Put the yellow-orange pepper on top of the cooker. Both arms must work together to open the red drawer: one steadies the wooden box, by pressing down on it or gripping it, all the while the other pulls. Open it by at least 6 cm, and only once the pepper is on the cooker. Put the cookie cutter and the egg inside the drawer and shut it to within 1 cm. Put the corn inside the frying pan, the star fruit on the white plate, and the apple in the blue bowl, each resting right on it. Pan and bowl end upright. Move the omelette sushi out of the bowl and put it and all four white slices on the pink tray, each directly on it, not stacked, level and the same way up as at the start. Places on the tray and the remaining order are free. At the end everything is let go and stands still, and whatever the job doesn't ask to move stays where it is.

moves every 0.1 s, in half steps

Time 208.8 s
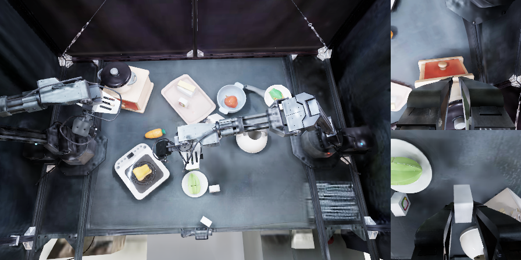C570 R500727311515599499492502600020 L420695347484595525594522475006

R440494573500512504490
R444492577500514504490
R446490580500514504490
R454490586500514504490
R464492588502516502490
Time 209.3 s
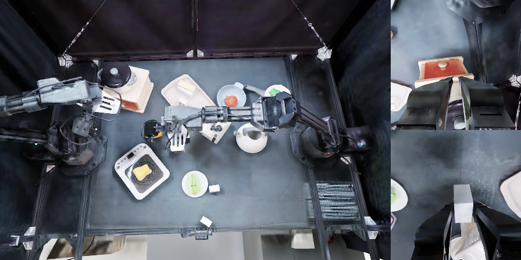C570 R490727324514599498500502600020 L420695347484595525594522475006

R468492591502516502490
R488486592502518504490
R506482592502518504490
R516478593502518506490
R528476587502518506490
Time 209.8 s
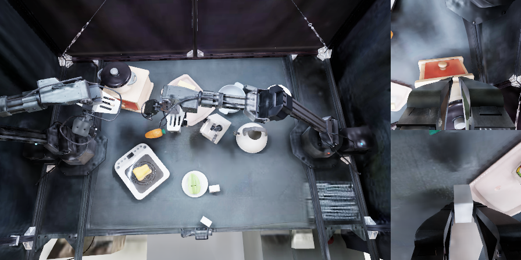C570 R489729341515599497512501599020 L420695347484595525594522475006

R534474586502516506490
R536478580502514506490
R531498568502510506490
R525516557502508506490
R514512537502506504490
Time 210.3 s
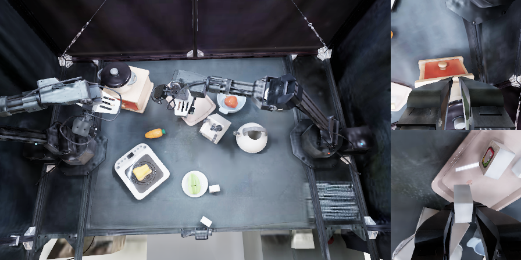C570 R496732356514599496520502598020 L420695347484595525594522475006

R507514522
R503516512
R502522508500502502490
R502518508
R502514508
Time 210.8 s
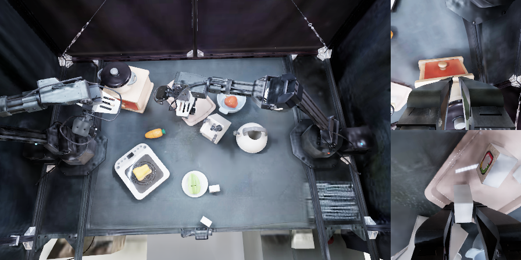C570 R497737357513599496521501598020 L420695347484595525594522475006

R504516510
R504518508
R504518510
R502512510
R502506510
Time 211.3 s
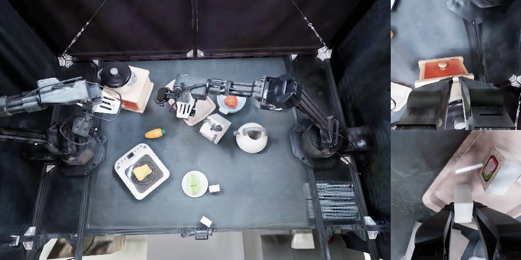C570 R497741357513599496521501598020 L420695347484595525594522475006

R502502510
R504504504500500498490
R506506500
R506508496500500496490
R506506498
R506506498
R504506498
R504506498
R504508500
R504506500
R504506500
R504506498
R504506500
R504506500
R504506500
R504506500
R504506500
R504506500500500498520
R504506500500500498520
R504506500500500498517
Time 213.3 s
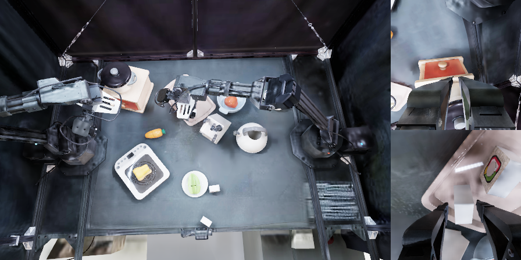C570 R497742357515599496521501598038 L420695347484595525594522475006

hold
hold
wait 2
R494466502
R488434501
R491412478500498500500
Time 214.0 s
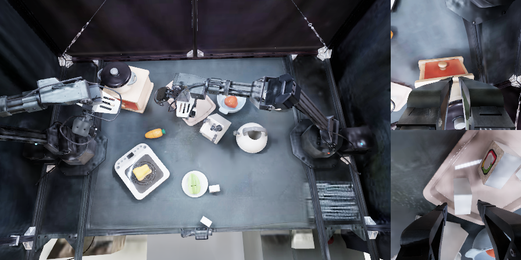C570 R498737356517598495521501598039 L420695347484595525594522475006

R502406452500494502500
R503416432502492506500
R502420422504492510500
R504436420504492510500
R502454448502494508500
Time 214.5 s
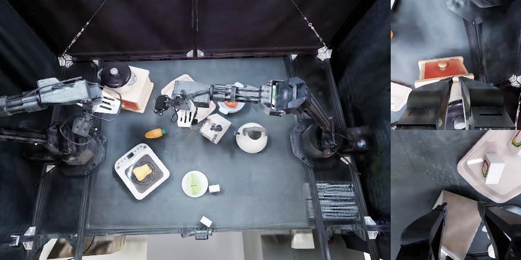C570 R499725342517599497513501599039 L420695347484595525594522475006

R490468447502496508500
R481478441502496508500
R473482427502494508500
R477480439502494508500
R473486439502494508500
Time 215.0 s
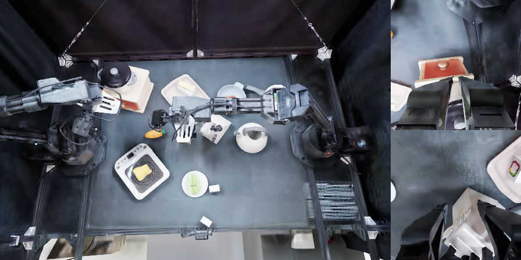C570 R497723330514599499508500600039 L420695347484595525594522475006

R469492436502496508500
R465496428502496508500
R473496443500496506500
R485492439500494508500
R497488434500494508500
